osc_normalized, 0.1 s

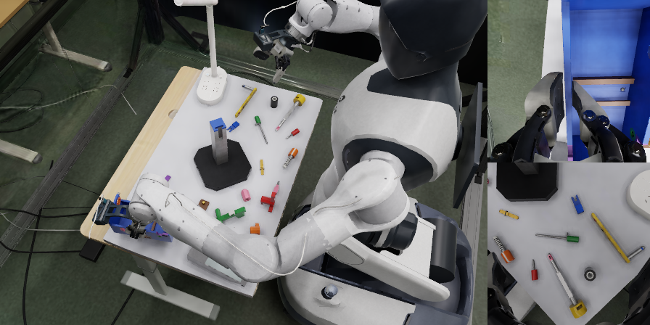R 402 -218 233, 45 53 -72, 70 -71 -9, 126. L 584 378 85, 34 7 -94, 18 -98 0, 6. Camera 110 743 1244, 19 -51 -84, -94 -35 0

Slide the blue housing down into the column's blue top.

[0.019, 0.079, 0.011, 0.073, -0.026, 0.036, -0.38, -0.031, -0.066, 0.038, -0.036, -0.082, -0.050, 1.00]
